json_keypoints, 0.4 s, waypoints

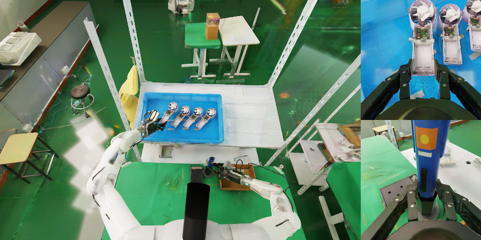R 494 -171 116, 56 74 -37, 80 -60 0, 34. L 718 147 341, 74 -42 -53, -53 -85 -6, 40. Camera -78 49 1335, 63 -1 -78, -1 -100 1
{"right": {"points": [427.3, -260.2, 160.6, 472.2, -154.6, 116.0, 515.7, -187.2, 115.8]}, "left": {"points": [628.8, 197.7, 403.7, 701.6, 121.6, 338.7, 733.4, 172.8, 342.4]}}

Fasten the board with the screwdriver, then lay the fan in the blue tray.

{"right": {"points": [427.3, -259.1, 156.1, 485.8, -163.8, 111.4, 501.8, -175.8, 111.4]}, "left": {"points": [632.5, 194.6, 386.8, 716.7, 136.5, 323.2, 727.0, 153.6, 324.5]}}
